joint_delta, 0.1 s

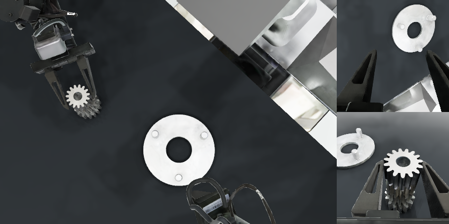R joints 12 100 -21 -83 51 -22, 341 -129 96, 41 90 -18, 91 -42 -1, 42. L joints -31 93 -105 63 -5 1, 342 152 182, 8 -38 -92, -47 -83 31, 57. Camera 336 82 855, -11 -11 -99, -69 72 0

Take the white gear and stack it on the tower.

R500502501496500500526 L500500500500500500501
